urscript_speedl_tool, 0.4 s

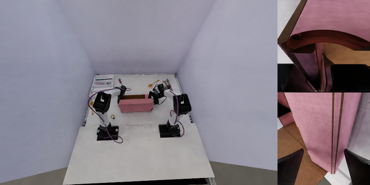R 128 881 439, -69 72 3, 72 69 -3, 88. L -184 940 422, -2 100 -5, 100 3 5, 8. Camera 957, 1 84 54, 100 -1 0

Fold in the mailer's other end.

speedl(in_tool([0.000, 0.000, 0.001, 0.01, 0.00, 0.01]), a=5) # right
rq_move(14) # right
speedl(in_tool([0.000, 0.000, 0.000, 0.00, 0.00, 0.00]), a=5) # left
rq_move(255) # left
